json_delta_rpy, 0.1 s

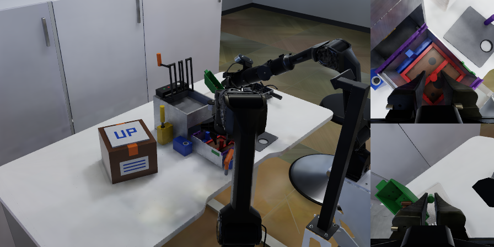R 536 -263 111, 86 2 -52, -28 -83 -49, 14. L 326 -15 53, 27 -27 -93, -72 -70 0, 30. Camera -366 801 762, 63 -58 -52, -68 -73 0

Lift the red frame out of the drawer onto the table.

{"right": {"position": {"x": -1.7, "y": -0.6, "z": 0.1}, "rotation": {"roll": 0.8, "pitch": -3.3, "yaw": -0.2}, "grip": 0.00}, "left": {"position": {"x": -0.3, "y": 0.4, "z": -0.3}, "grip": 0.30}}
